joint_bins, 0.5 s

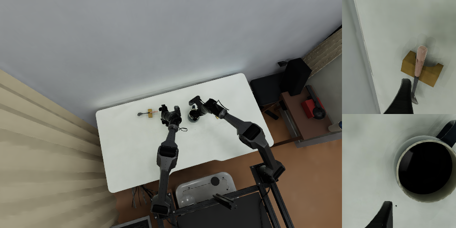R joints 26 139 -110 0 55 6, 458 -65 154, 17 7 -98, 34 -94 -1, 100. L joints -24 144 -104 47 41 31, 530 170 104, 48 28 -83, -87 5 -49, 60. Camera 134 215 1360, 29 -8 -95, -28 -96 0

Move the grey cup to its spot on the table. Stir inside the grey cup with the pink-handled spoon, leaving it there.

129 140 109 128 138 127 255 127 134 121 133 128 129 153
